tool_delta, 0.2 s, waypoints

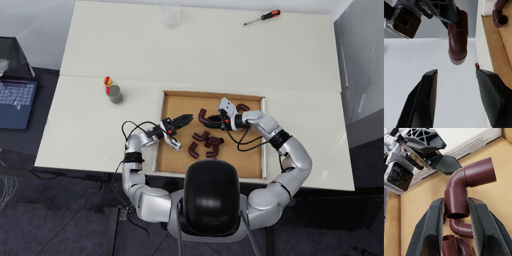R 71 889 318, -88 46 12, 31 37 88, 21. L 7 889 334, 91 -9 41, 3 99 14, 38. Camera 1003, 2 95 32, 100 -2 0

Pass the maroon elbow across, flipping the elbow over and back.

R503500500500501500489 L500500501499499500500
